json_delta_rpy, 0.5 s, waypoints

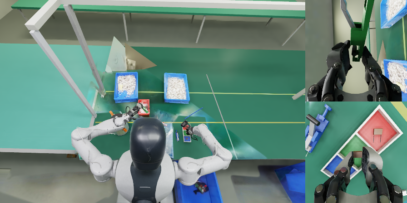R 422 -399 45, 29 27 -92, 70 -72 0, 16. L 545 68 335, 72 -70 2, 6 3 -100, 19. Camera -108 -20 1408, 55 -1 -84, 2 -100 2

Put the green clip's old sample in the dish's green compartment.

{"right": {"position": {"x": -0.4, "y": 1.4, "z": -5.8}, "rotation": {"roll": 0.1, "pitch": 0.0, "yaw": 0.1}, "grip": 0.00}, "left": {"position": {"x": 0.6, "y": 0.6, "z": 0.5}, "rotation": {"roll": 0.2, "pitch": 0.4, "yaw": 0.3}, "grip": 0.05}}
